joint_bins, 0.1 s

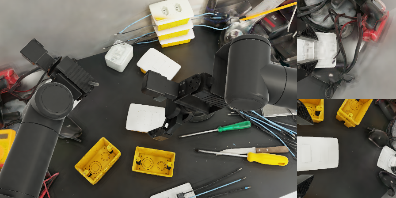R joints -46 -36 61 -109 -51 67 4, 437 -16 89, 23 44 -87, 89 -47 -1, 96. L joints -48 20 -51 -64 102 20 73, 607 215 67, 40 28 -87, 58 -82 0, 42. Camera 164 91 865, 38 -13 -92, -33 -94 0

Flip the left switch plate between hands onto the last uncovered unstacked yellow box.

128 128 128 128 128 128 128 226 129 130 129 122 129 127 132 56
